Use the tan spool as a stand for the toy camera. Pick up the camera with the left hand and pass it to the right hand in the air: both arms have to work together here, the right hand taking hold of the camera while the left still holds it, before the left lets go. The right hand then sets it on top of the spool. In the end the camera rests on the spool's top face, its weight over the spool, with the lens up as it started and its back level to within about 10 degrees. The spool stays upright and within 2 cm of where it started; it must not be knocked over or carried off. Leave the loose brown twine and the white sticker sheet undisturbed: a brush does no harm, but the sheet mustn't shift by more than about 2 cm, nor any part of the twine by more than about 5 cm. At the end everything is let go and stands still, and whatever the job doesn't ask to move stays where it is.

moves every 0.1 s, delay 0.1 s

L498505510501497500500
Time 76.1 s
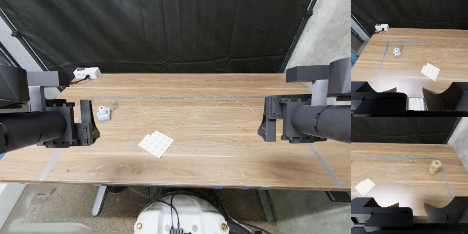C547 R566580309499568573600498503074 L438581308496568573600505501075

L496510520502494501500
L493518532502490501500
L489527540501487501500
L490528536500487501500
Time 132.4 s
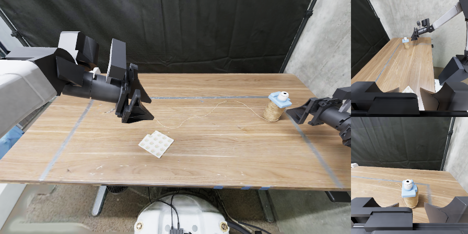C547 R619601353478522595598502522074 L484575327584547528522518404060

R500473483504503497500
R496480489503501498500
R494484494502500498500
R494484495502500498500
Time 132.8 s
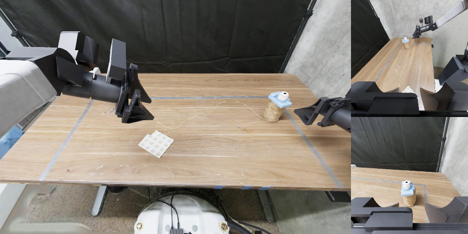C547 R621597348481520596598501519074 L484575327584547528522518404060

R494484495502500498500
R494484495502500498500
R494484495502500498500
R494484495502500498500
R495485495
R496490497
R497497499
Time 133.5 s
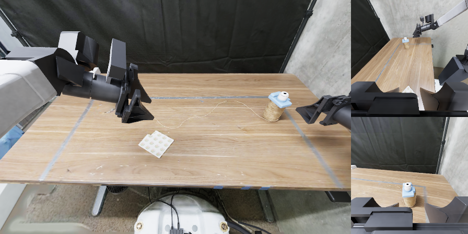C547 R620592347482518597598498519074 L484575327584547528522518404060

R498504499
R498505499
R497505499
R497505499
R497504500
R498504500
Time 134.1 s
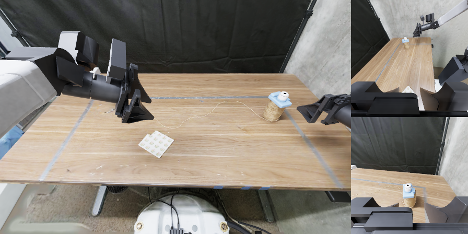C547 R620592347482518597598498519074 L484575327584547528522518404060

R498504500
R498503500
R498503500
R498504500
R498504500
R498504500
R498503500
R498503500
R498503500
R498503500
R498503500
R498503500
R498502500
R499502500
hold
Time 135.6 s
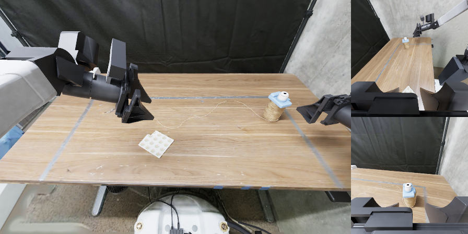C547 R620593347481519596598499519074 L484575327584547528522518404060

hold
hold
hold
hold
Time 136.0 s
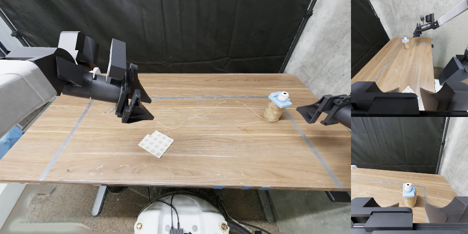C547 R620593347481519596598499519074 L484575327584547528522518404060

done
